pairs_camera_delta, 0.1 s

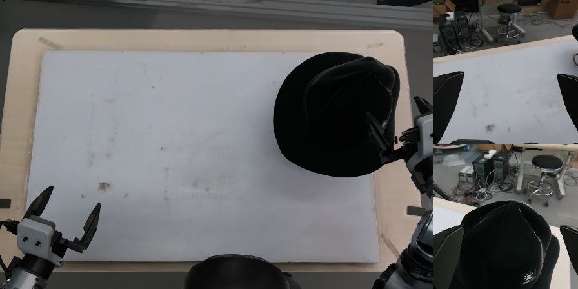R 291 -56 771, -29 -79 53, 95 -29 9, 81. L -240 94 788, 34 -81 48, 94 33 -9, 81. Camera 1074, 0 -25 -97

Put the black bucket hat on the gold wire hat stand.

done
